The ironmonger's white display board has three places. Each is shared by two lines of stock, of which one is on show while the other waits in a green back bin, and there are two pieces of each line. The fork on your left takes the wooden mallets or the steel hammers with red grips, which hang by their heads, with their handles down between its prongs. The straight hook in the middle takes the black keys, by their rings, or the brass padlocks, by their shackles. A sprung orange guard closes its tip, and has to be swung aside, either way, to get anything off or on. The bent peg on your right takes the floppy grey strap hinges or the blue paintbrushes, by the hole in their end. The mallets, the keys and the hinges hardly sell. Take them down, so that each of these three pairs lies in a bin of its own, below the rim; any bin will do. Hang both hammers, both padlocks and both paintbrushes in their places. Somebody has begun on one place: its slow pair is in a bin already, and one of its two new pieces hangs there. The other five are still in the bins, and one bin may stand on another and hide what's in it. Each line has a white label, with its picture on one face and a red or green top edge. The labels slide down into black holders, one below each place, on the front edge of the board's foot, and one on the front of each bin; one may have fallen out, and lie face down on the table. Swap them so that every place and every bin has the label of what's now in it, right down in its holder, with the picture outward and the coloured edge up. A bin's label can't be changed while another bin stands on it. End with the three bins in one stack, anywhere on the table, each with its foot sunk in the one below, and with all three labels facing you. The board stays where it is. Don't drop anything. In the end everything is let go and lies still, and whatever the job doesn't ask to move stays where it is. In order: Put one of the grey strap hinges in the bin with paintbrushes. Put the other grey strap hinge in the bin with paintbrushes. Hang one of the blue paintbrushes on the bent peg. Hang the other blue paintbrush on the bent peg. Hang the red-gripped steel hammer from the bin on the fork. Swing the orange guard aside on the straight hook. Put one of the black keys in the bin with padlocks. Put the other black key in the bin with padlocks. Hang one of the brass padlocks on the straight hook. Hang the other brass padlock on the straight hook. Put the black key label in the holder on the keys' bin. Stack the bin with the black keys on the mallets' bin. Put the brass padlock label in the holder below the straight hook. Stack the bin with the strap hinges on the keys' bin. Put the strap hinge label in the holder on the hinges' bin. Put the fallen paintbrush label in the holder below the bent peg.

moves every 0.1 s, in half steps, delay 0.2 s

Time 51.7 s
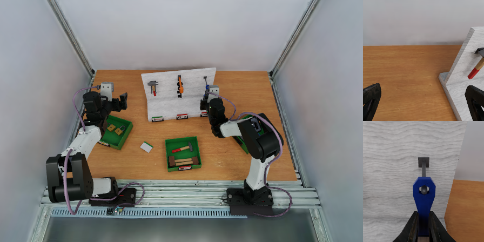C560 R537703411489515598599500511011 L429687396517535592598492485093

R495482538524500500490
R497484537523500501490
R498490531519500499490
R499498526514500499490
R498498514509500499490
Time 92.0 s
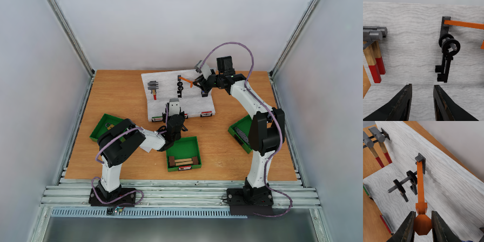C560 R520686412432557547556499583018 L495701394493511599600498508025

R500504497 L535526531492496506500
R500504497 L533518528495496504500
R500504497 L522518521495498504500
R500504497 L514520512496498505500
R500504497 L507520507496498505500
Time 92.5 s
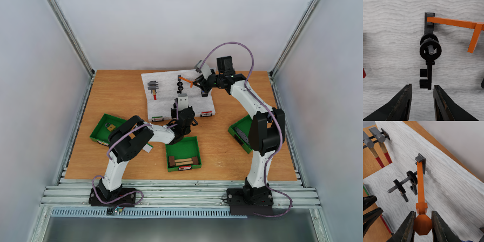C560 R520686412432556547556499583018 L502703400489513599599499511025

R500504497 L507518507
R500504497 L507518507
R500504497 L507518507
R500506497 L507516507
R500504497 L505508504
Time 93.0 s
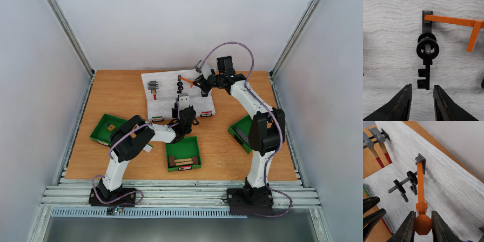C560 R520686412432556547556499583018 L503704401489514598599500512025

R500504497
R499504498 L501496502
R500504497 L500496500
R500506497
R500504497
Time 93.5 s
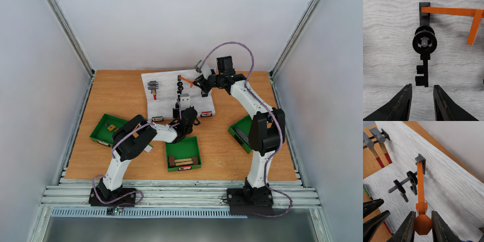C560 R520686412432556547556499583018 L504706402488515598599501512025

R500506500 L501486522519502499500
R500506500 L501474542536502499500
R500506500 L499488553533502501500
R500506500 L492500557524502502500
R500506500 L485490551516500501500
R500506500 L490476544510502497500
R500506500 L494476529508502497500
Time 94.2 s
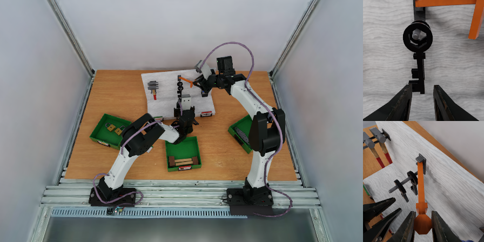C560 R520686412432556547556499583018 L504709407487505599599503513025

R500504500 L496486518506504498500
R500504500 L495494511
R500506500 L495496511
R500504500 L494498509
R500504500 L494498509
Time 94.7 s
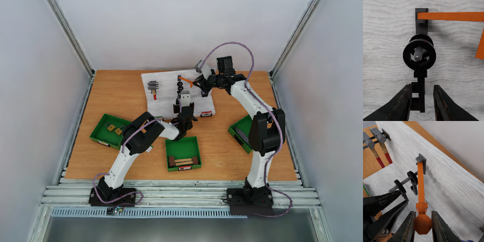C560 R520686412432556547556499583018 L504706411487502599599500513025

R500504500 L494498509
R500504500 L496500505
R500504500
R500504500
R500504500 L500504497
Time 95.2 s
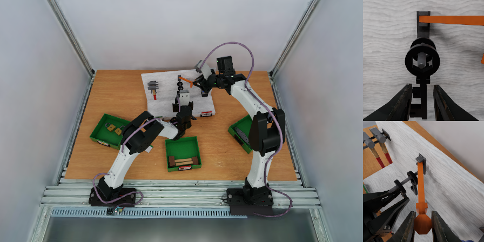C560 R520686412432556547556499583018 L503706412488500599599500512025

R500504500 L500504497
R500504500 L499506498
R500504500 L499506498
R500504500 L499504498
R500504500 L500504497
R500504500
L499504498
L499504498498500501475
L499504498498500501475
L499504498498500501487
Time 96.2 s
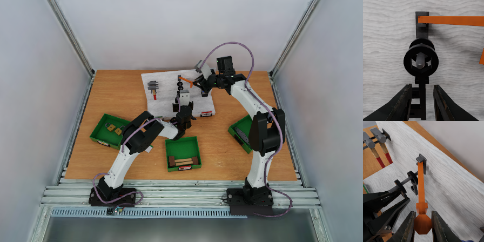C560 R520686412432556546556499583018 L503706412488500599599500512020

L500504497498500501495
L500504497498500501495
L500504497498500501495
L500504497
L500504497
L500498493
L501490487
L504490468
L504490450
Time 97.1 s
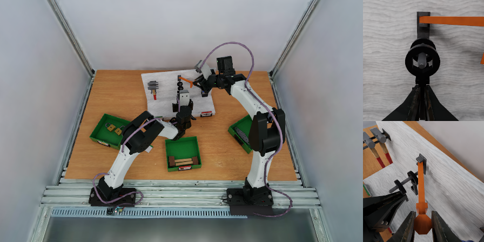C560 R520686412432556546556499583018 L503706412488500599599500512006

L505490432
L506490426
L468490415485486489495
L427470410476476473495
L385446410467462455495
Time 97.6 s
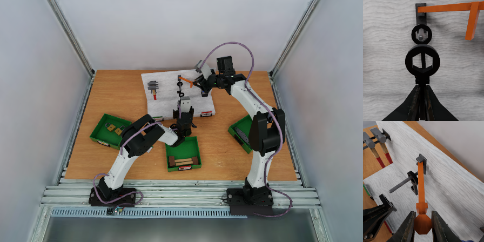C560 R520686412432556546556499583018 L504710402490504599599505510006

L362434415466452443495
L352464415458448442495
L340510409448450452495
L326542407437450457495
L321544403433450455495
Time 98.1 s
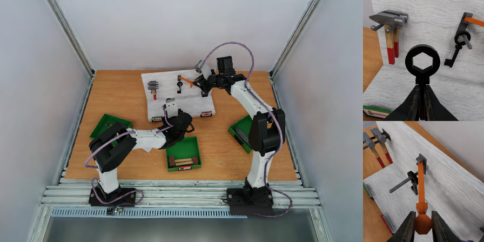C560 R520686412432556546556499583018 L488702386480527594595484525006

L325534405436448453495
L340530409439452453495
L352536415437456454495
L358538420437460454495
L365538427439462453495
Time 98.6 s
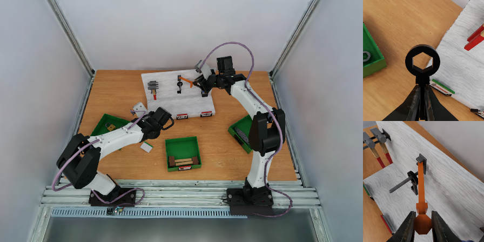C560 R520686412432556546556499583018 L457707373469566569578476558006

L375536433440464452495
L385538440441468454495
L392536447443474452495
L413526465451482456495
L427516481459486458495
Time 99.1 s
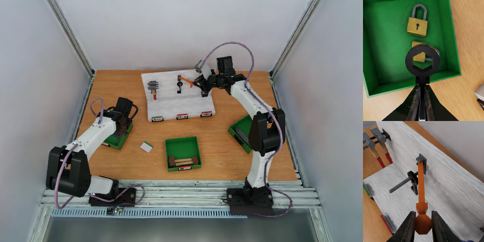C560 R520686412432556546556499583018 L428716361476592530548485587006

L450506492471494467495
L460500497477496472495
L472494498485498479495
L475490503488498484495
L484486505495500489495
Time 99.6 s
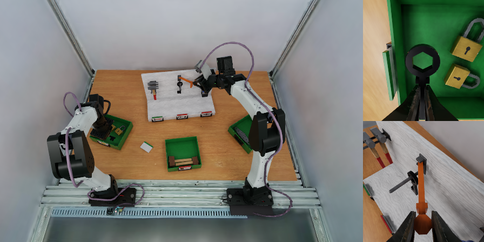C560 R520686412432556546556499583018 L413723357494600503532499595006

L492482506498502494495
L496482505
L496480508
L494480509
L494480509
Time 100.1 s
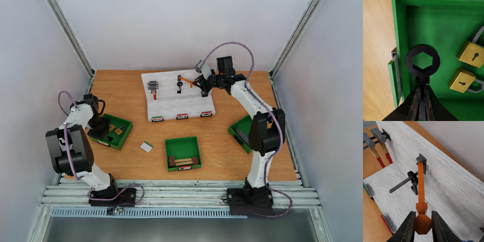C560 R520686412432556546556499583018 L411724356500600499532501595006

L493484507
L495490504
L499496498
hold
hold
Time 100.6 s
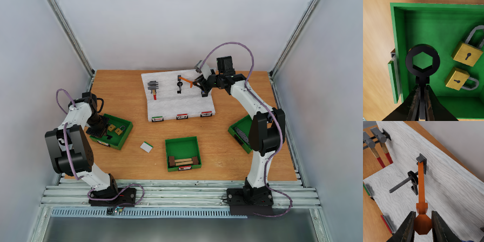C560 R520686412432556546556500583018 L410721357500600500532500595006

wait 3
L499522513506502501495
L498544521510504503495
L500564520508504501495
L503580510
L506576501500504500495
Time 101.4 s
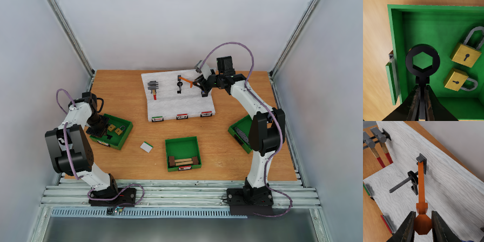C560 R520686412432556546556500583018 L410723358500600501532499595006

L506564498
L506550498500502500495
L505544494
L507534490497502500495
L508528487
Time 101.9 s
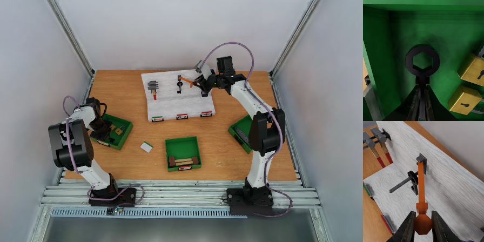C560 R520686412432556546556500583018 L410733359500600501533499594006

L508520487
L507518490
L508518487
L508518487
L508518487
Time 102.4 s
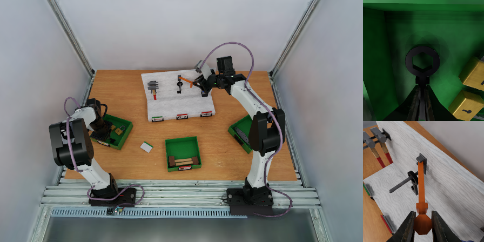C560 R520686412432556546556500583018 L410734359500600501533499594006

L507516490
L504510495
L503504500
hold
hold
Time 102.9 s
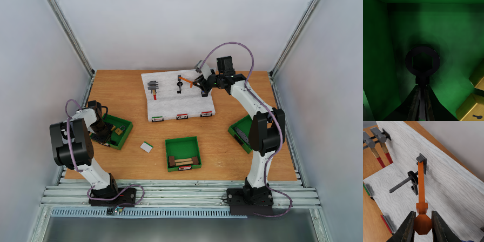C560 R520686412432556546556500583018 L410737357501600499533500594006

hold
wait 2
L499500498498500501517
L499500498498500501517
L499500498498500501515
hold
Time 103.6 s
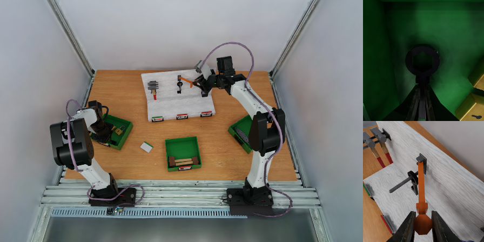C560 R520686412432556546556500583018 L411737357500600500534500594014

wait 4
L498470501
L498442501
L500414503
L501390509
L544390527523512515500
L591402540537524527500
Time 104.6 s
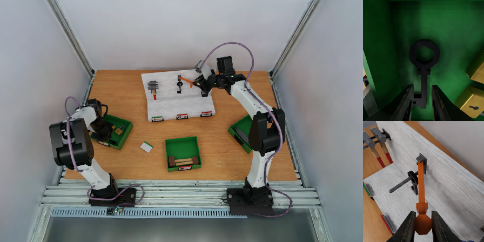C560 R520686412432556546556500583018 L411732358501600498534502594022

L629420552547534537500
L635434560554532540500
L621448571558526542500
L612452579563522543500
L612450586569522544500
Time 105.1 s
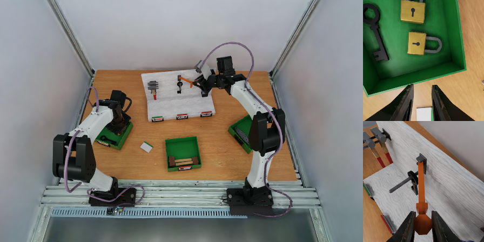C560 R520686412432556546556500583018 L434717365488597521559490580022

L614450592571524543500
L617454596571524543500
L619450602574526540500
L626438609578528540500
L634426613581532537500
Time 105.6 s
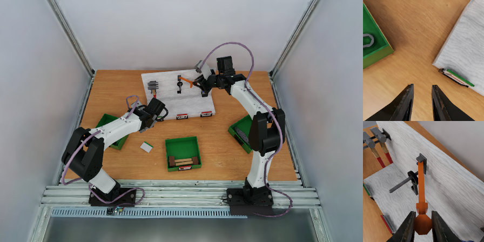C560 R520686412432556546556500583018 L460715375475580555581486557022

L640422614582534534500
L643422609582534534500
L629422599574530530500
L616420589569526524500
L592416572558520515500
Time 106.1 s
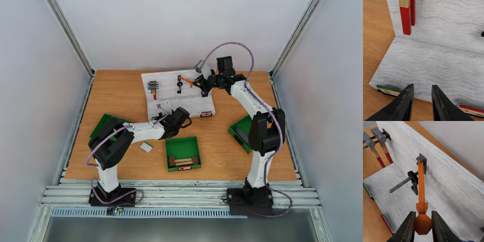C560 R520686412432556546556500583018 L485716390478549585596494528022

L578414560550516508500
L559418546542510504500
L550426538537508500500
L532438526528504497500
L521446519520500493500
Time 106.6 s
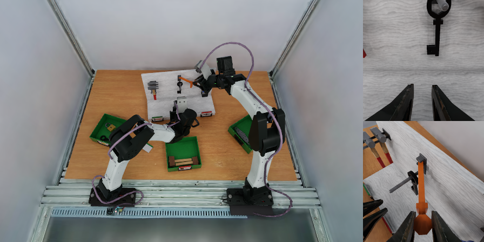C560 R520686412432556546556500583018 L500713400487525596599504513022

L512448513516498491500
L511452512515498489500
L508458511515498489500
L508460511512498489500
L507466510510498490500
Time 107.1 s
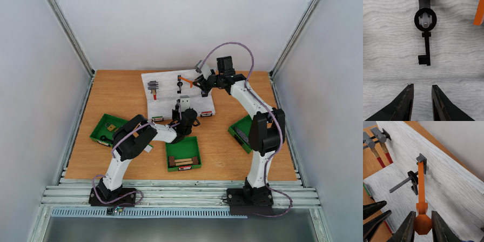C560 R520686412432556546556500583018 L503710401488519597599506511022

L505476506507500493500
L501490502
hold
hold
L497504500
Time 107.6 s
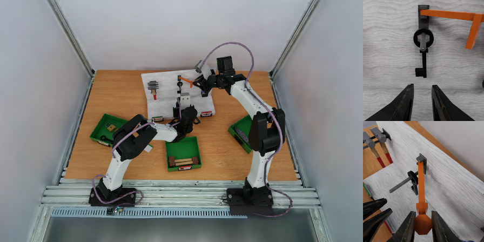C560 R520686412432556546556500583018 L504705403488514598599500512022

L499504498
L499504498
L499504498
L499504498
L499504498
L500504497
L499504498
L498494528511502502500
L495482558526502501500
L496492572528502502500
L491506583525500504500
L492500570518500501500
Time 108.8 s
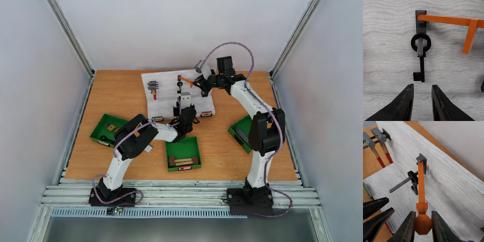C560 R520686412432556546556500583018 L504705405489510599599501511022

L498488558513502498500
L501480546509502496500
L501480542508502494500
L501488532505500496500
L499498523
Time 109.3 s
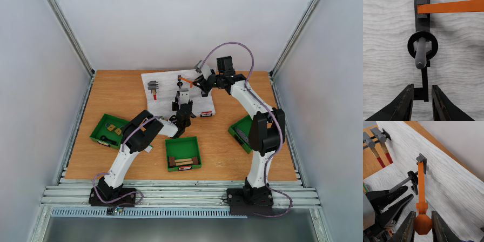C560 R520686412432556546556500583018 L502707415488502599599503512022

L500502517
L499502516
L499502516
L501502514
L499502513
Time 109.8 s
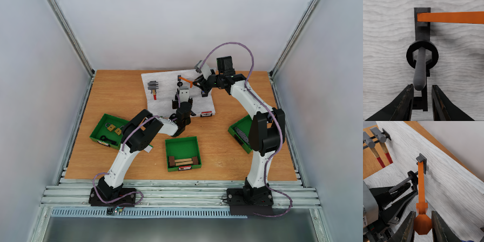C560 R520686412432556546556500583018 L502706417488501599599502512022

L499500508
L501498504
L501496502
hold
hold
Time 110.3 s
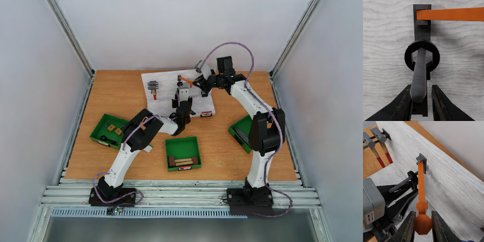C560 R520686412432556546556500583018 L502706419488501599599501512022

hold
L500500500500500500479
L500500500500500500479
L500500500500500500489
L502502499500500500495
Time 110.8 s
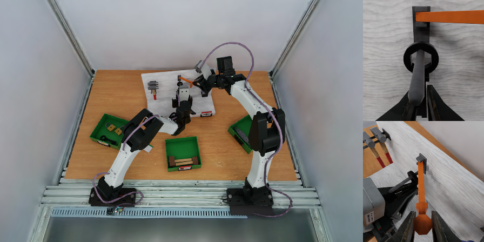C560 R520686412432556546556500583018 L502706419488501599599501512009

L502502499500500500495
L502502499500500500495
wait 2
L501494494
L501488487
L504486468
L506486446
L505488429
L506486416
L506486414
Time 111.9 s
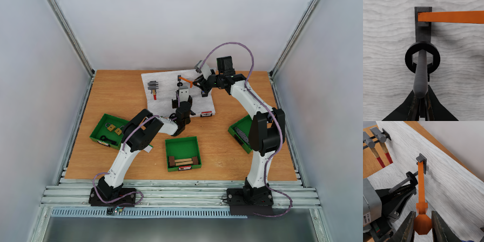C560 R520686412432556546556500583018 L502706417488501599599501512006

L506486414
L482480404491494491495
L459474396480488483495
L416462391466474468495
L385442396460462455495
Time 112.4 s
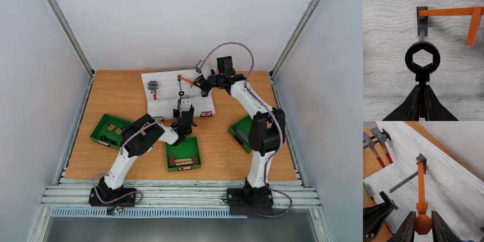C560 R520686412432556546556500583018 L504708402488504599599503512006

L358456400452454448495
L340494396441450454495
L327534391431450459495
L316540389424446456495
L308526390424442449495
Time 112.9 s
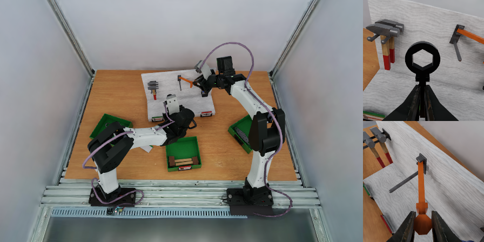C560 R520686412432556546556500583018 L491698388480528594595483526006

L310514388426440445495
L322520392428442446495
L345538400430450452495
L363556410430458455495
L373560417433462455495
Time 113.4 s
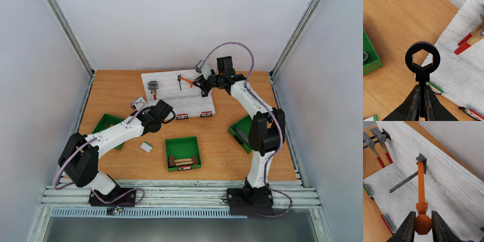C560 R520686412432556546556500583018 L460701375471569566575474560006

L380564424434464454495
L387566426436468453495
L406566435441474456495
L423566442445482461495
L451556454455490469495
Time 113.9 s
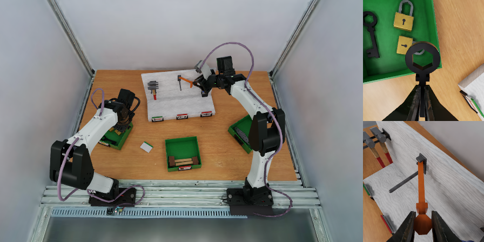C560 R520686412432556546556500583018 L432711366481594528545483587006

L465540466466494473495
L477522475475496479495
L482514479480496483495
L489506478485500489495
L498502477488502494495
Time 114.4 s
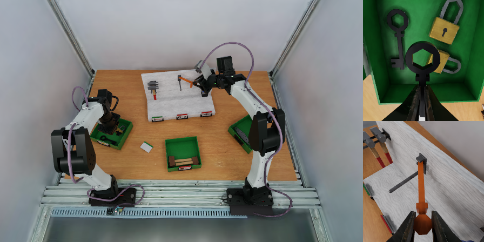C560 R520686412432556546556500583018 L420721363498600505533496594006

L502498476490502497495
L502496479492500499495
L502496479492500499495
L500496480490500500495
L499496481493500500495
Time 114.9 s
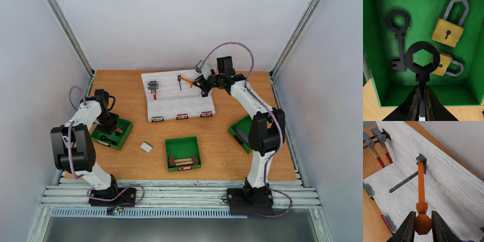C560 R520686412432556546556500583018 L420722362500600503534497594006

L499496486
L499498491
L498498494
hold
hold
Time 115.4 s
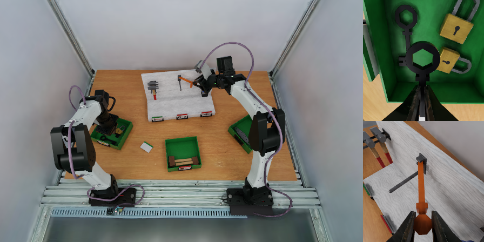C560 R520686412432556546556500583018 L420722360501600499534500594006

hold
L495520511506500501495
L495542521510500503495
L496562518508500501495
L495578511
L498576504501500502495
L498568501498500501495
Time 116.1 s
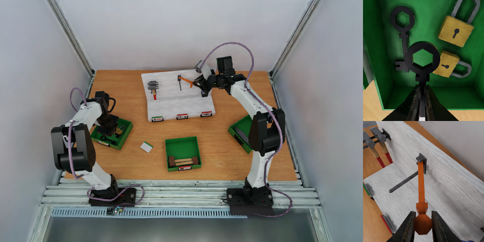C560 R520686412432556546556500583018 L420725361501600502534498594006

L498556501
L500548500498500501495
L501538494
L501530492496500501495
L501524492
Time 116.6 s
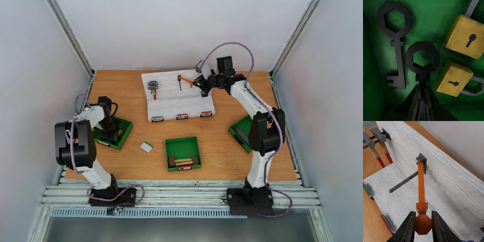C560 R520686412432556546556500583018 L420733360501600501534499594006

L500522493
L500522493
L500522493
L500520493
L501512494
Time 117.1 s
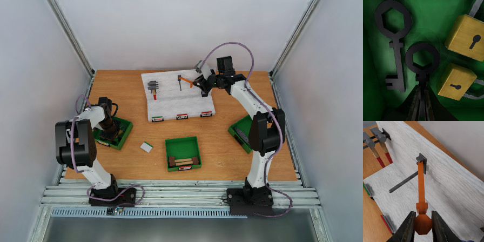C560 R520686412432556546556500583018 L420735360501600501534499594006

L500504500
hold
hold
hold
hold
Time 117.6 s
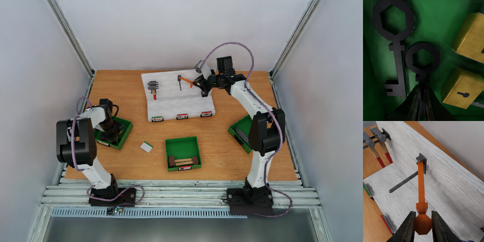C560 R520686412432556546556500583018 L420737360500600499534500594006

L502500499500500500514
L502500499500500500511
L502500499500500500509
hold
hold
hold
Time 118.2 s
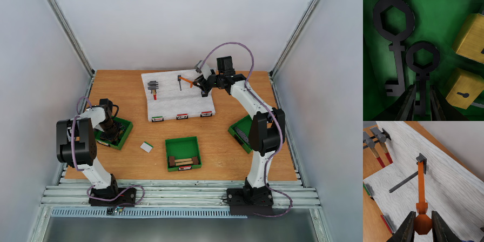C560 R520686412432556546556500583018 L420737359500600499534501594017

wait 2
L501474502
L501450502
L500426503
L499402508
L486402532502514496500
L474416546497528492500
L467444554493540490500
L461470548486546488500
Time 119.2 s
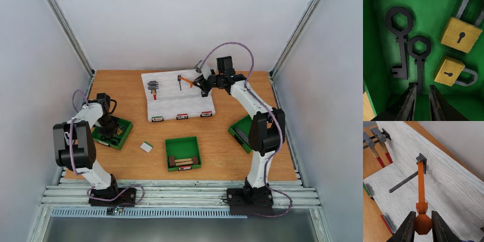C560 R520686412432556546556500583018 L419726362500600501536499593016

L471488531483544487500
L478486528486540488500
L484482522492534489500
L489480518495528489500
L491484509496520491500
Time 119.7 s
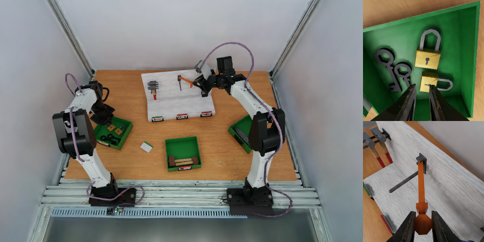C560 R520686412432556546556500583018 L412722373502600495555502584016

L497488502496512491500
L499490498497506492500
L498488501498504494500
L498488504501502494500
L498488504501502494500
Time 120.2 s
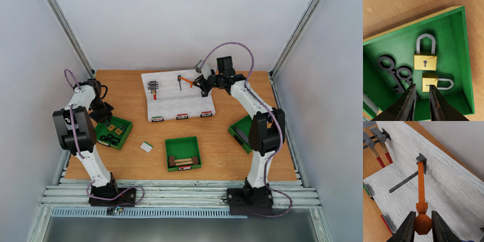C560 R520686412432556546556500583018 L411721374504600493563503578016

L498490504
L501494502
hold
hold
hold
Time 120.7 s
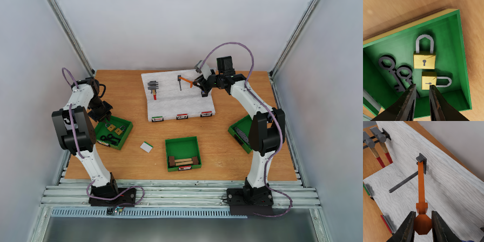C560 R520686412432556546556500583018 L411720374506600493563502577016

hold
hold
L498500501500500500534
L498500501500500500534
L498500501500500500523
